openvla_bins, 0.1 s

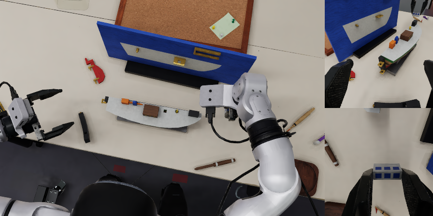R 165 3 858, -11 26 96, 7 -96 27, 32. L -232 0 808, 89 -35 31, 43 87 -24, 81. Camera 940, 0 -26 -96

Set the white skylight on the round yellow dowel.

109 123 125 129 129 131 0 128 128 128 128 128 128 254
